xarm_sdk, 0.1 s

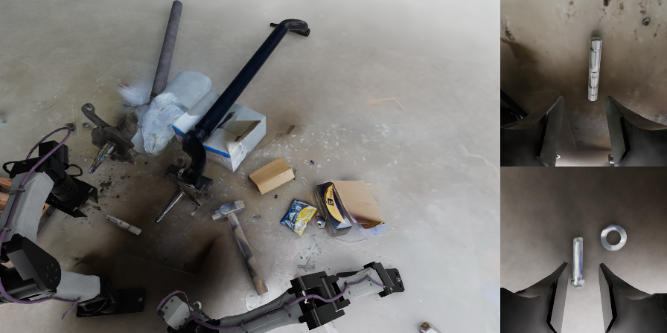R -76 143 27, 43 45 -79, 75 -66 4, 34. L 259 466 156, 10 23 -97, 89 -46 -2, 46. Camera -125 -30 945, 53 -2 -85, -7 -100 -1
right.set_servo_cartesian([-75.8, 142.6, 26.7, 177.3, -38.1, 50.6])
right.set_gripper_position(330)
left.set_servo_cartesian([259.2, 466.0, 156.0, -179.1, -14.6, 62.6])
left.set_gripper_position(448)

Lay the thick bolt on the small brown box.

right.set_servo_cartesian([-77.1, 148.5, 17.5, 179.0, -38.9, 49.7])
right.set_gripper_position(327)
left.set_servo_cartesian([259.2, 466.0, 156.1, -179.1, -14.7, 62.6])
left.set_gripper_position(450)
